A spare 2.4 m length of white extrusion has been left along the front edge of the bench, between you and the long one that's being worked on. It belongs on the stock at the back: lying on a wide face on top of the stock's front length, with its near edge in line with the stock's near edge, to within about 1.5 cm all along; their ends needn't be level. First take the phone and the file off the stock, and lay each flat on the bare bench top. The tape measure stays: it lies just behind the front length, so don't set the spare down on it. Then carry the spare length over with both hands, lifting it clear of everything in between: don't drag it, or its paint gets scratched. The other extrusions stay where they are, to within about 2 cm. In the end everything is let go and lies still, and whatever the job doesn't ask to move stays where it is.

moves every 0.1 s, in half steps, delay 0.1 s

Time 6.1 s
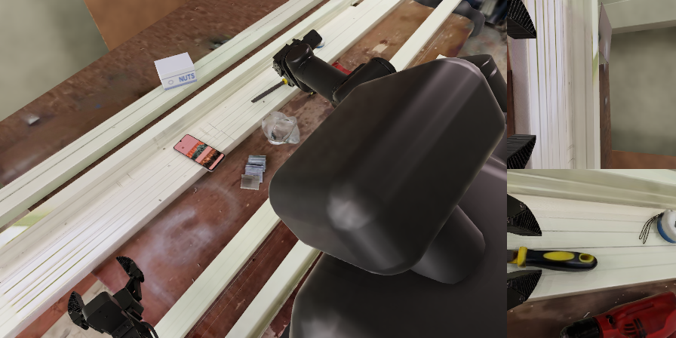C558 R530707483508583555566537435040e556621374 L404691298433528569571499570105e509649201

R502510494
R503510493
R502510491
R502510491
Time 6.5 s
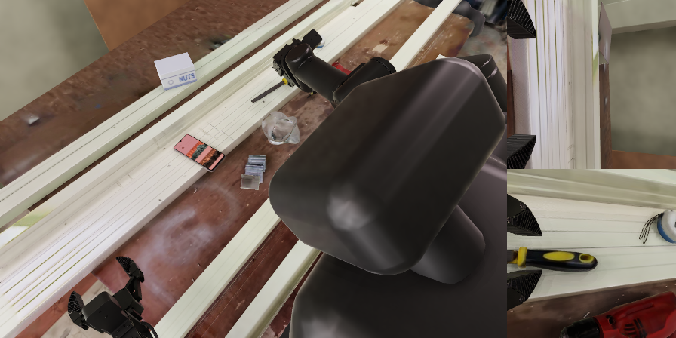C558 R530707483508583555566537434040e555621374 L404691298433528569571499570105e509649201

R503510493
R503510493
R503508493497500500460
R505504494497500500460
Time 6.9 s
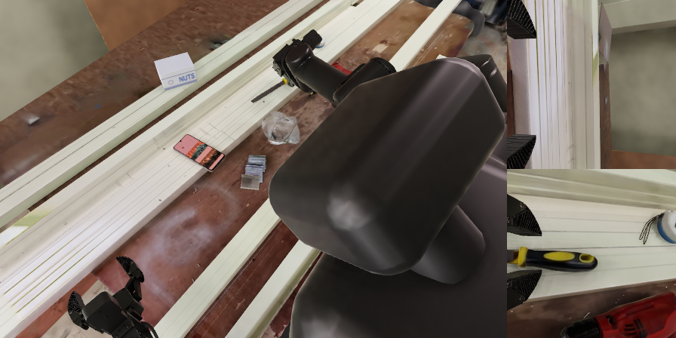C558 R530707483508583555566537435036e556621374 L404691298433528569571499570105e509649201

R504502495498500499469
R504502498498500499475
R503502500498500499475
R503502500498500499475
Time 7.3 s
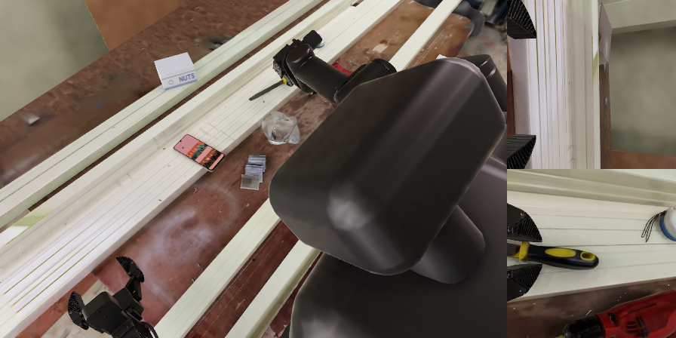C558 R530707482508584554566536434026e556622374 L404691298433528569571499570105e509649201

R504504498
R504504498
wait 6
R504484498
R506466499
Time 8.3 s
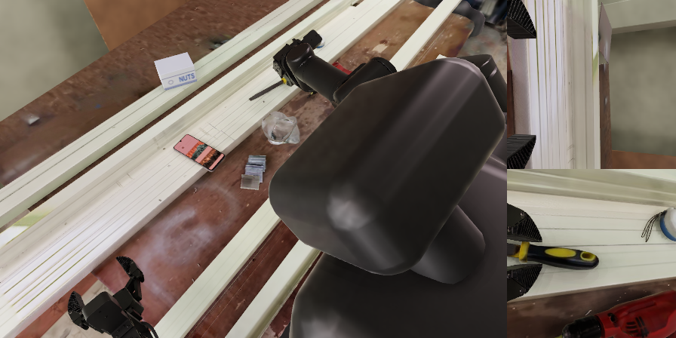C558 R530707482508585553566535434026e557622374 L404691298433528569571499570105e509649201

R511452506
R517450508
R513470506
R505488504
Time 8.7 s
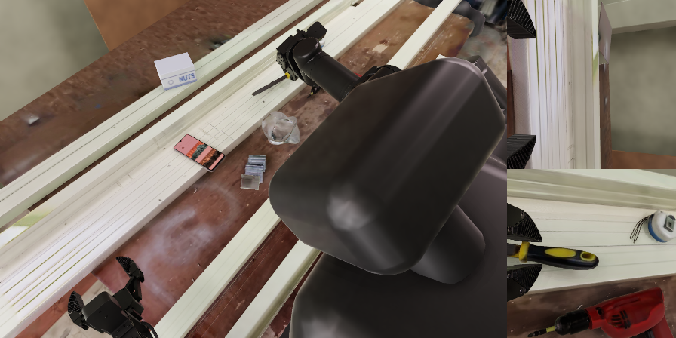C558 R533700482509585553567534434026e563625372 L404691298433528569571499570105e509649201

R497496500
R496496502
R496494502
R496496502
R498496503
R498496503
R496494502
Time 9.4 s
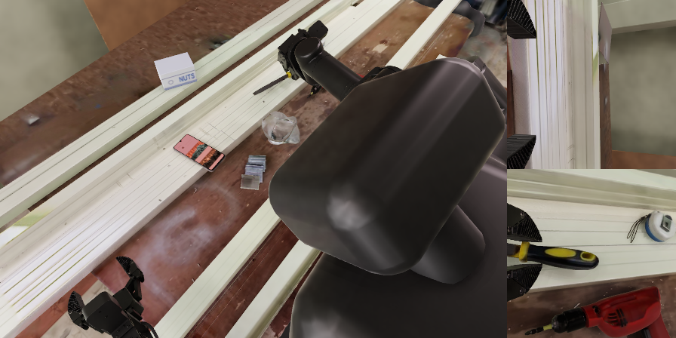C558 R534700482509585553567534434026e565625372 L404691298433528569571499570105e509649201

R495494503
R495494503
R498496503
R495494503
R495494503
R512490504
R526488506
R562484503
R582482499
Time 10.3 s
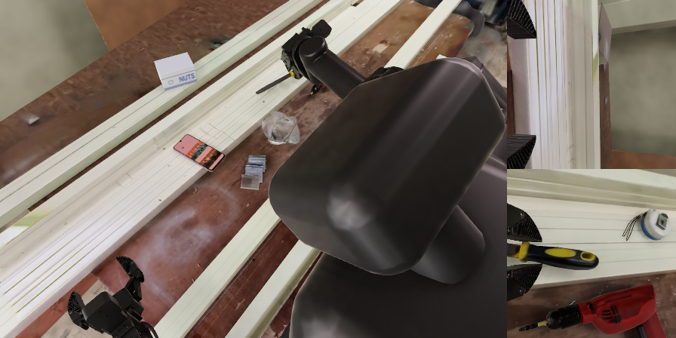C558 R537699482508585553567535434026e569626372 L404691298433528569571499570105e509649201

R598486489
R596490477503498500490
R588498458
R582500448
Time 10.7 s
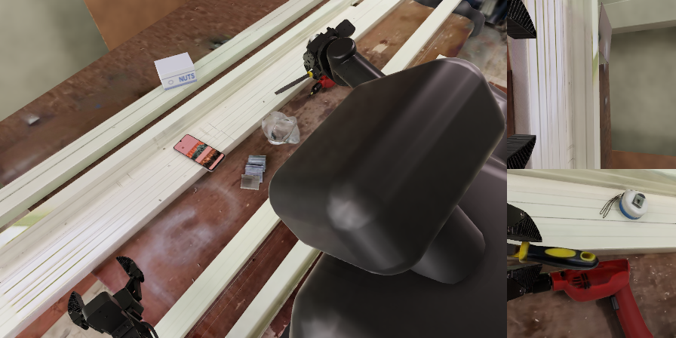C558 R555697478507584553567535435026e585629366 L404691298433528569571499570105e509649201

R575510445
R572518445e558522437
R548546459e525522453
R527568478
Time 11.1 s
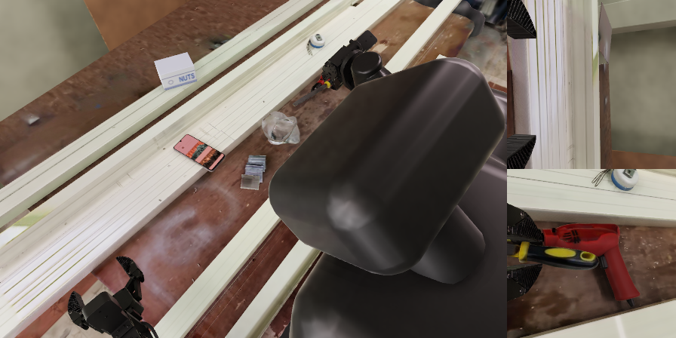C558 R569700468508584553568535435026e598633356 L404691298433528569571499570105e509649201

R509574492
R501574496
R493550502
R493532502
